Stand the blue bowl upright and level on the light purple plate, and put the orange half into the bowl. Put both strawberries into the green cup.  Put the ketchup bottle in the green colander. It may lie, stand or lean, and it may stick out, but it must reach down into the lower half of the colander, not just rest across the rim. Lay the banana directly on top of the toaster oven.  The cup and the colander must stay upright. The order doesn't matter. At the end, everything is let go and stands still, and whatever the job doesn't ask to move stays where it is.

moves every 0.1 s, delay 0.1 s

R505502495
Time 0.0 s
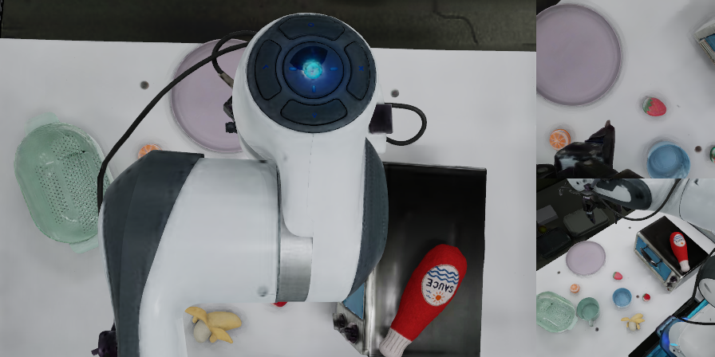C588 R503660265502600500575498434084e504576144

R510505490
R520509480
R525511474501499500500
R534515465501498500500
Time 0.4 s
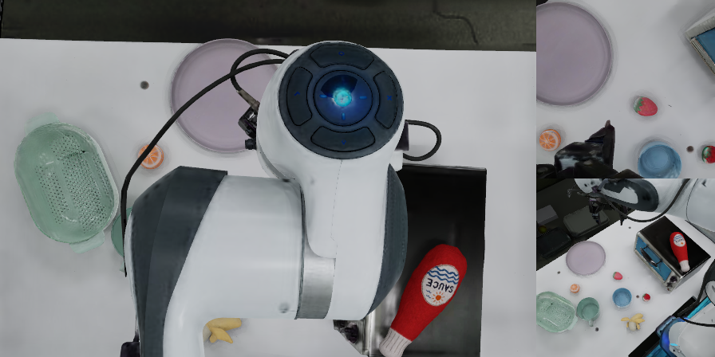C588 R510663258502600499576498434084e505575138

R539518461501497500500
R542520457500497500500
R542520457500496500500
R542519458501496500500
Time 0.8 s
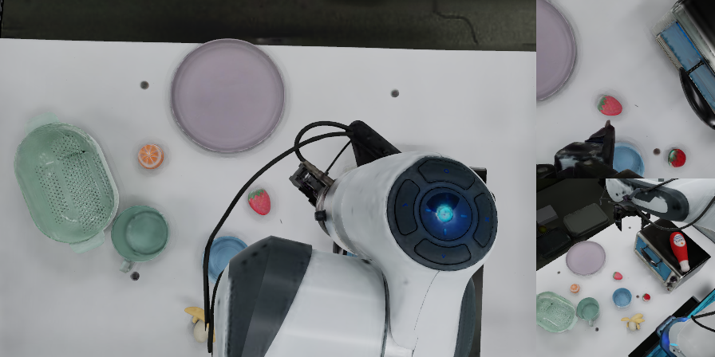C588 R528671241502600499579498438084e506574125

R543519458501497501500
R542520457501497501500
R542520458501497500500
R541519458501497500500
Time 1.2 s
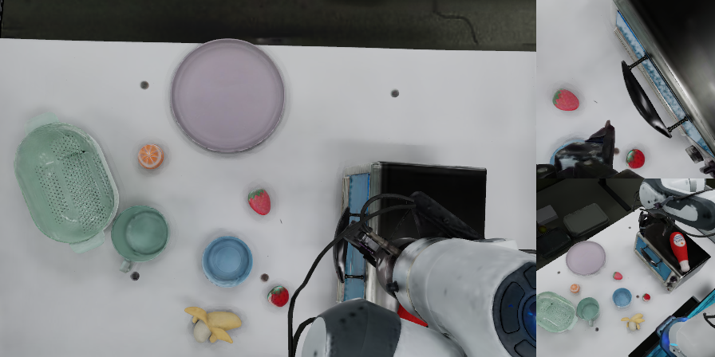C588 R547679223500600500581499441084e507574114

R541519458500496500500
R538517463500497500500
R533516468500498500500
R526512474
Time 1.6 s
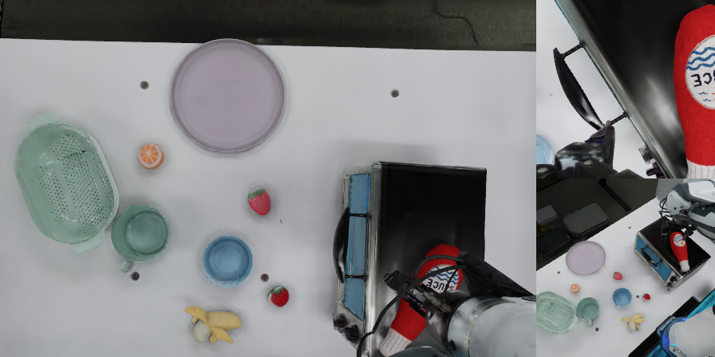C588 R563687207500600499583500445084e507575108

R522509478
R514506486
R510504490
R504502496
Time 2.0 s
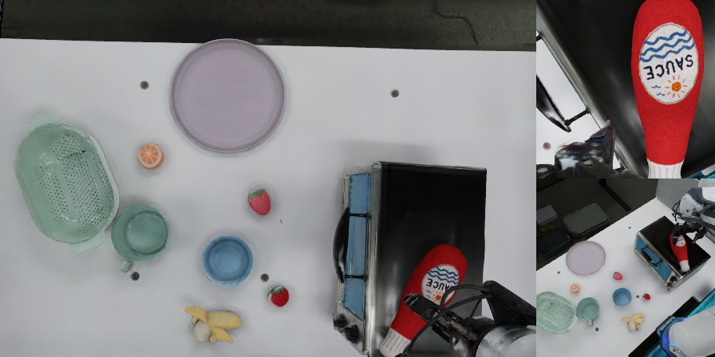C588 R570690200500600499583500445084e507576106

R502500498
hold
hold
R502507501501499499500
R505514502
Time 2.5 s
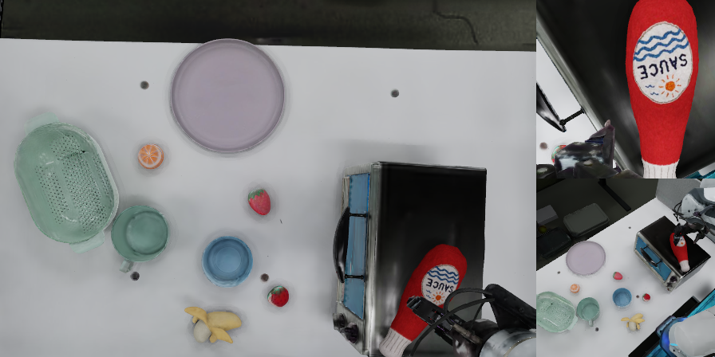C588 R571691200500600500584500446084e508575107

R505528501
R504535501
R501533502
R500527502
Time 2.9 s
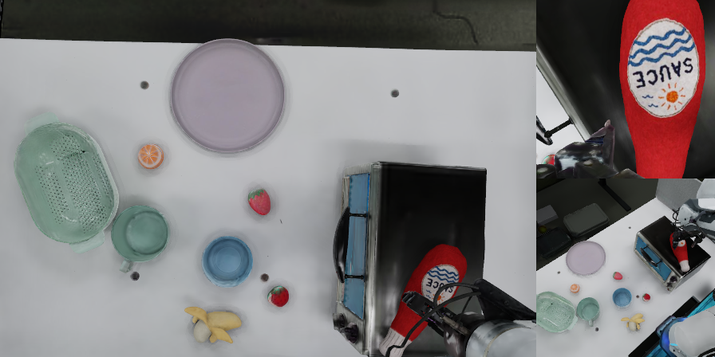C588 R572704200501600499584499446084e510575112

R501519502
R500517501
R500511502
R500508501
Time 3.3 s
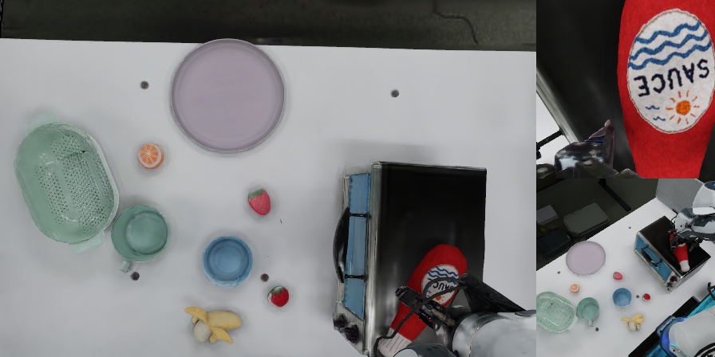C588 R573710200501600500584499446084e511574116

R500504501500499500460
R499503501500499500460
R500501501500500500460
R501501500500500500460
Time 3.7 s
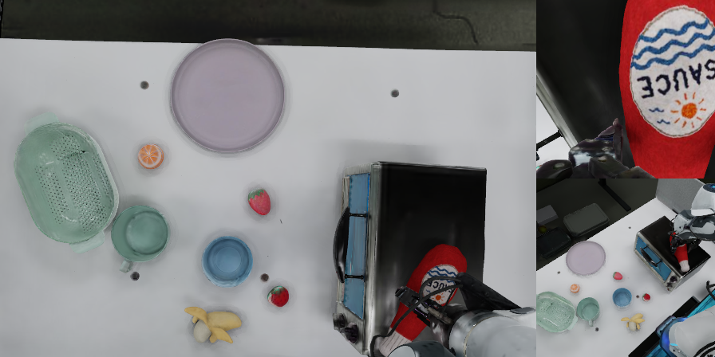C588 R572711200501600500585499447069e512574117

R500502500500500500460
R500502500500500500460
R500501500500500500460
R500493500
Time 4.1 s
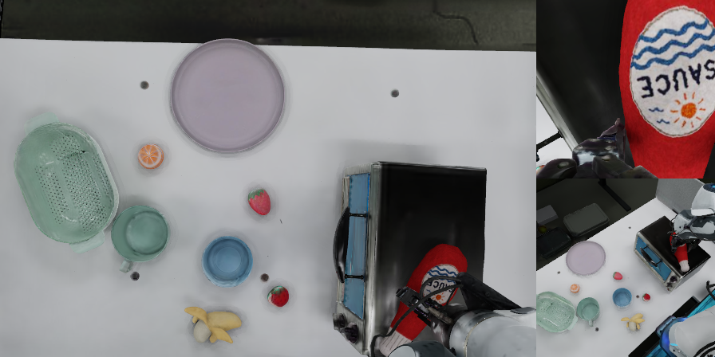C588 R573711200501600500585499447069e511574116

R499486500
R486478504
R473474508
R455482514500497500490
R447490516500496500490
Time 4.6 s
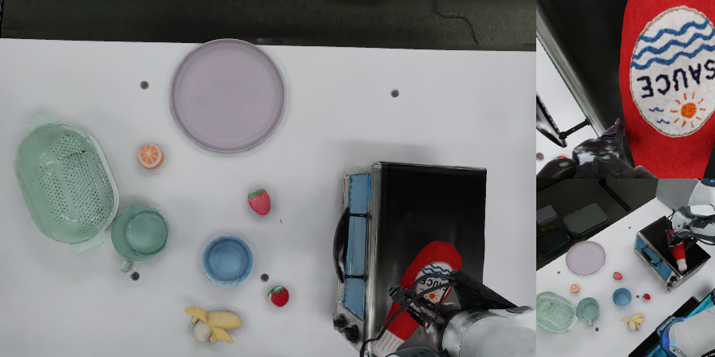C588 R562703204501600500586499448069e509575111

R440497518500494500490
R439497519500491500490
R438497519500490500490
R439498519500490500490
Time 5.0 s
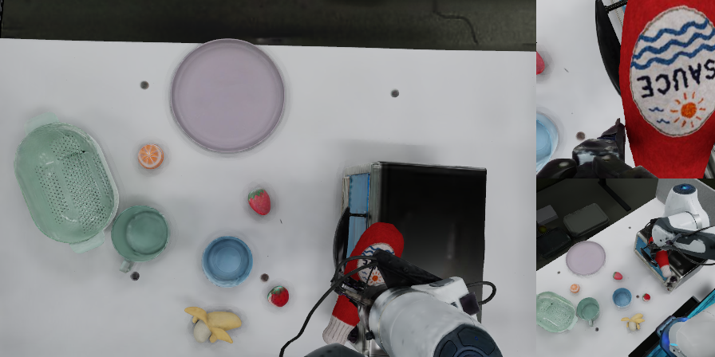C588 R540703210501600500591499458068e507575107

R439499519500490500490
R440500520501490500490
R440502521501490500490
R440502521500490501490
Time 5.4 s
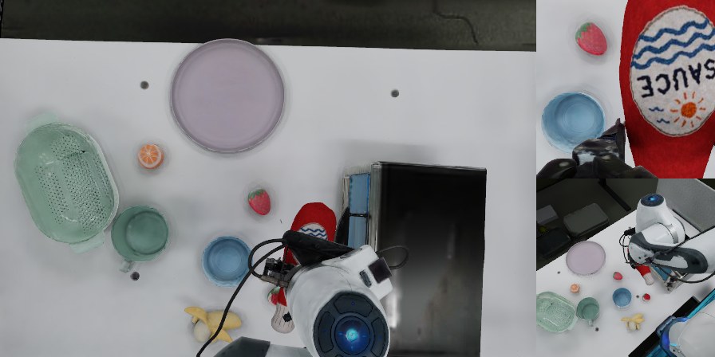C588 R510704219501600500597499475068e506575112

R440503521499490501490
R440504522500490500490
R439507522500490500490
R439509521500490500490
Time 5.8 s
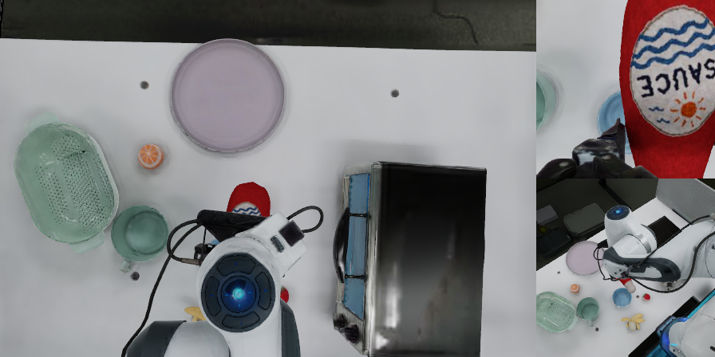C588 R484707226501600500600499492068e503574123

R441510522500490500490
R441511522500490500490
R440512521500490500490
R441513521500490500490
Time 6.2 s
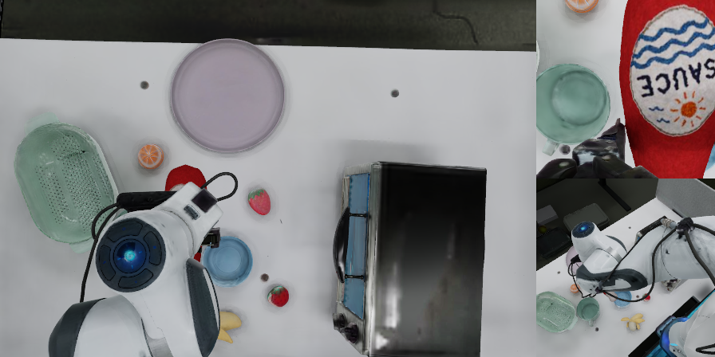C588 R459713234500600500600500508068e497576139

R442514521501490500490
R443515521501490500490
R442516522500490500490
R442516522500489499490
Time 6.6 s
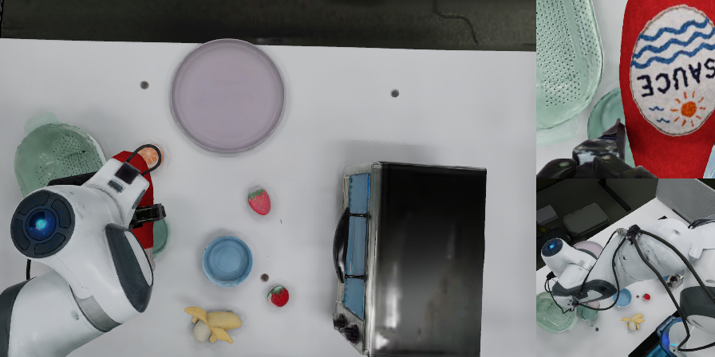C588 R437720241500600500598500522068e490581153

R442515522500490499490
R443514521500491499490
R449512519500493500490
R454510518500496500490
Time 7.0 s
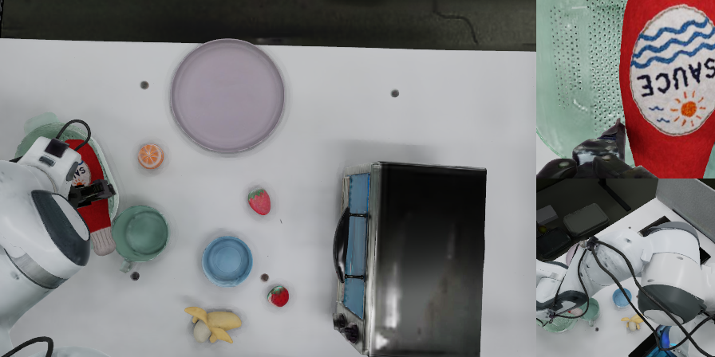C588 R409730249500600500593500537068e478593169

R463506514500498499490
R468503512
R478501509
R486499508
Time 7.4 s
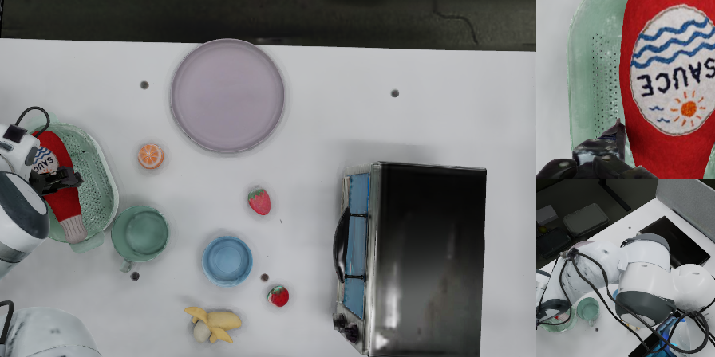C588 R396733253500600500592500539068e471602175

R495497504
R498495502
R500495501
R500495501
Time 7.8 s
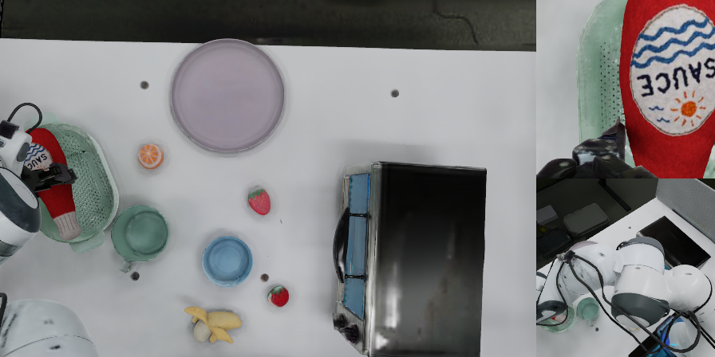C588 R395734254500600500592500539068e470604177

R500495501
R500495501
R500496500
hold
hold
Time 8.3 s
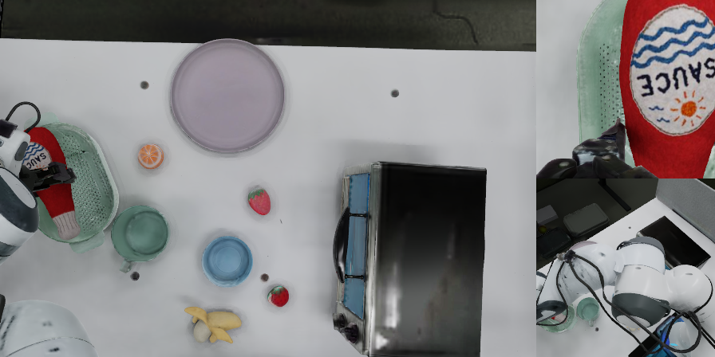C588 R395733254501600500592499539068e470604177

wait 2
R501506501
R503513503
R502526503
R500534503500501501490
R499536502
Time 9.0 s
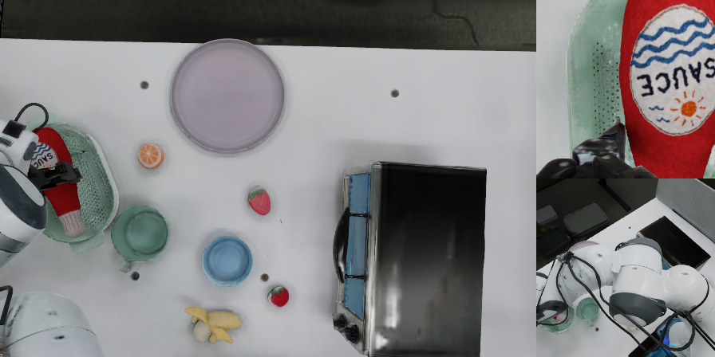C588 R396742254501600500593499538068e469608179

R499534503
R498527502
R498522501
R499516502
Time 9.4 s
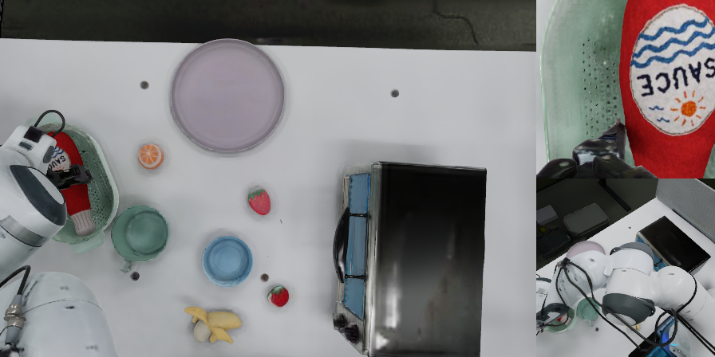C588 R396754255501600500593500538068e467614182

R499514502
R498511502
R498509501
R499504501
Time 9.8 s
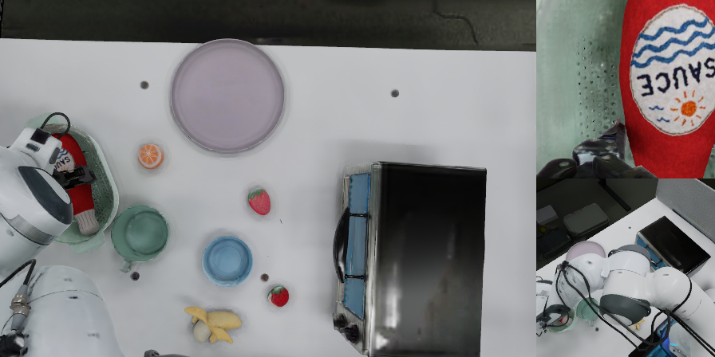C588 R396758255501600500593500538068e466616184

R499502501
hold
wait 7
R500500500500500500516
R500499500500500500516
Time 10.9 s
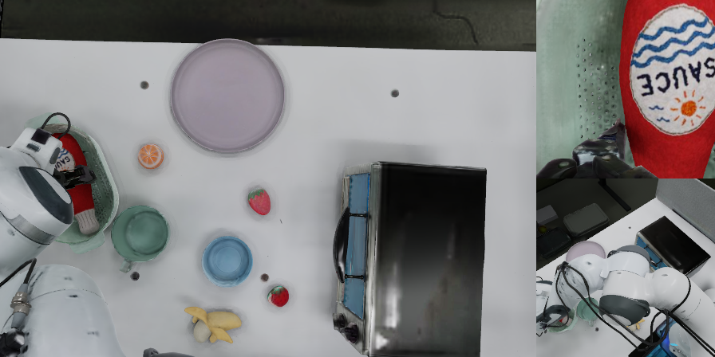C588 R395758255500600500593500538068e466617184

R500498500500500500516
R500497500500500500511
R501490499
R501483499
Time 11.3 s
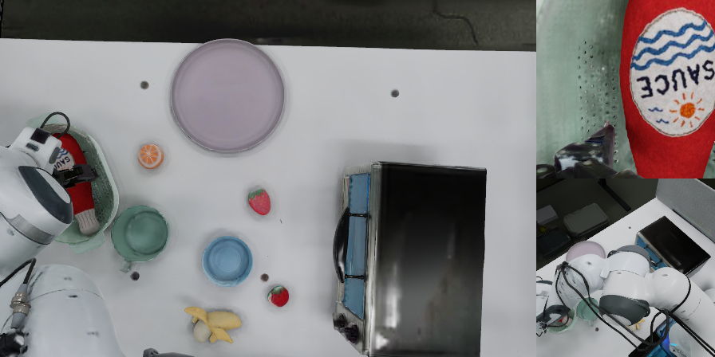C588 R395757256500600500593500538084e466615183

R502469497
R501462496
R507459492
R514462488
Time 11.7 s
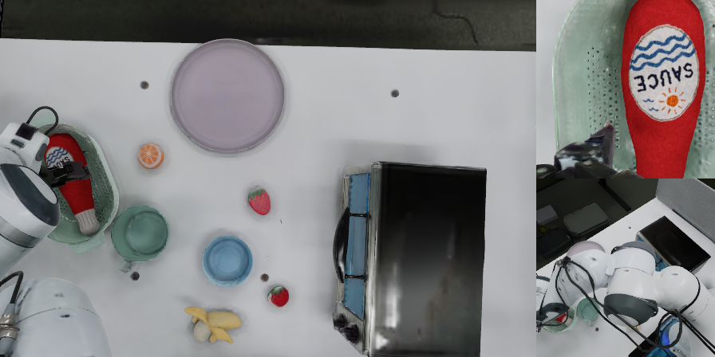C588 R396742256501600501593499537084e469608179

R528471479499501499460
R538476472500502499460
R547482465500502498460
R551483463501503498463
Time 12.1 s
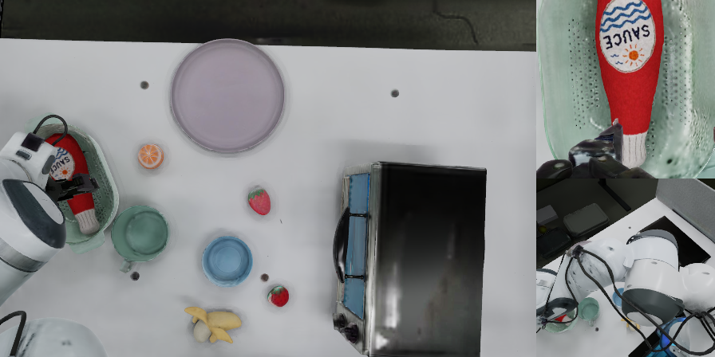C588 R408732248503600501593497536067e476596171

R553490461501503497472
R553496461501503497482
R553506462501503497492
R553511465502503497500
